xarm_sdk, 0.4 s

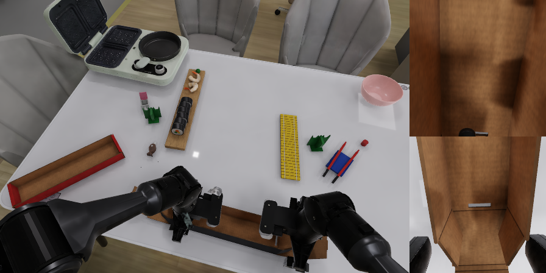R 275 -174 52, -1 2 -100, 100 -6 -1, 82. L 289 86 13, 0 0 -100, -100 3 0, 67. Camera 105 -3 695, 54 12 -83, 22 -97 0
right.set_servo_cartesian([274.9, -174.0, 52.4, -179.6, -1.1, 86.5])
right.set_gripper_position(840)
left.set_servo_cartesian([288.7, 86.4, 13.3, -179.9, -0.1, -91.5])
left.set_gripper_position(680)

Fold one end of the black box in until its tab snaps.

right.set_servo_cartesian([277.1, -176.6, 50.0, -180.1, 0.0, 87.2])
right.set_gripper_position(850)
left.set_servo_cartesian([288.7, 86.4, 13.3, -179.9, -0.1, -91.4])
left.set_gripper_position(638)
